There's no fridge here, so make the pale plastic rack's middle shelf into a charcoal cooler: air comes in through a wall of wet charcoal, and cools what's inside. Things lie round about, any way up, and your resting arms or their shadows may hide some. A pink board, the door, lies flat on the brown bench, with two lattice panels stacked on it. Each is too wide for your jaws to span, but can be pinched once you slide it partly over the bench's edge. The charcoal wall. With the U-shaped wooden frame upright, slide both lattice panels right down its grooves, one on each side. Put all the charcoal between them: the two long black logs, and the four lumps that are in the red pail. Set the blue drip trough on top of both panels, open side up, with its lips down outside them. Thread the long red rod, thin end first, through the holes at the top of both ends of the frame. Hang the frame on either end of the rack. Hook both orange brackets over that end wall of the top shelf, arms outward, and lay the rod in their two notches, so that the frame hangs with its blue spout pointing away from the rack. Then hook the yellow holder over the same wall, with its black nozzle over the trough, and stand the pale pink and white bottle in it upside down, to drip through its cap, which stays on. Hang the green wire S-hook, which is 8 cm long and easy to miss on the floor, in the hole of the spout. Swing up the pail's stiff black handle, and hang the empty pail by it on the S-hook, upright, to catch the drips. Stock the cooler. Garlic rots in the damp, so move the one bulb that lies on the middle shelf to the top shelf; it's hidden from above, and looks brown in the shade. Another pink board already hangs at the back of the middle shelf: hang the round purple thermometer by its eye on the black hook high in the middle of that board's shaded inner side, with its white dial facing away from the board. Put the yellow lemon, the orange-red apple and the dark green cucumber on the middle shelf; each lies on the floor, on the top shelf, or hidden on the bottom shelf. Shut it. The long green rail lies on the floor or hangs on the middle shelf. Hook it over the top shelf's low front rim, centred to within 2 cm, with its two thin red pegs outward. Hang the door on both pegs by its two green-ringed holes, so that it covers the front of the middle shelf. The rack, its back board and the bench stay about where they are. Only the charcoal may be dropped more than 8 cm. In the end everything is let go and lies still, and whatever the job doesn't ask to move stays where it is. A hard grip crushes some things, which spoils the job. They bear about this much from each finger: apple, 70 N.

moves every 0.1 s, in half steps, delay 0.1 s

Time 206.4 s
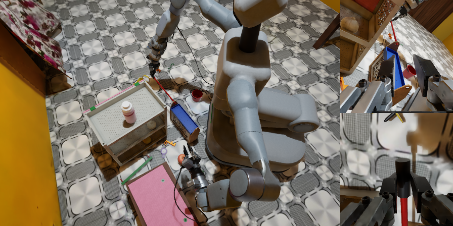C560 R467794500479597485581526553018e521639504 L523756341474516595571437531023e567657271

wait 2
R508498488
R514498478
R517500471
R514500478
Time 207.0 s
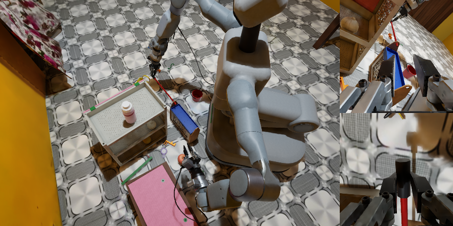C560 R469794497479597485581526553018e521639504 L523756341474516595571437531023e567657271

R515500479
R516500477
R519500472
R516498477
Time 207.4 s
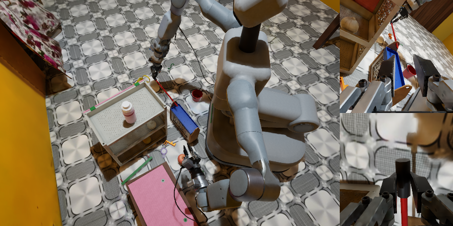C560 R471794492479597485581526553018e521637502 L523756341474516595571437531023e567657271

R516498477
R515500476
R519500472
R516500477
